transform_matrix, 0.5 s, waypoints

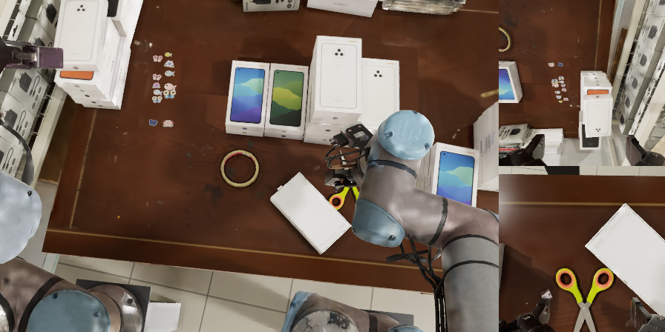R 321 -217 91, -1 1 -100, 0 100 1, 88. L 379 344 433, 50 2 -87, 0 100 2, 88. Camera 63 -15 1015, 29 3 -96, 10 -99 0
right matrix: -1.000 0.002 -0.006 0.321 0.002 1.000 0.008 -0.217 0.006 0.008 -1.000 0.091; gripper: 0.088
left matrix: -0.867 -0.002 0.498 0.379 0.008 1.000 0.018 0.344 -0.498 0.019 -0.867 0.433; gripper: 0.088

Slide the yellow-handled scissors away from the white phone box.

right matrix: -1.000 0.003 -0.005 0.341 0.003 1.000 0.005 -0.219 0.005 0.005 -1.000 0.041
